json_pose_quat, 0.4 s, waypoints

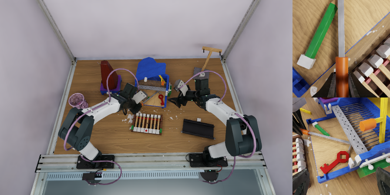R 339 -128 151, 40 76 -51, 88 -47 -2, 80. L 304 70 74, 30 -41 -86, -77 -64 4, 14. Camera -146 26 968, 50 0 -87, -1 -100 -1
{"right": {"position": [0.339, -0.128, 0.151], "rotation": [0.260, -0.747, -0.442, -0.423], "gripper": 0.080}, "left": {"position": [0.304, 0.070, 0.074], "rotation": [0.129, 0.877, -0.404, 0.228], "gripper": 0.014}}

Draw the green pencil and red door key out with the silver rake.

{"right": {"position": [0.339, -0.128, 0.150]}, "left": {"position": [0.311, 0.045, 0.085], "rotation": [0.112, 0.874, -0.404, 0.245], "gripper": 0.000}}
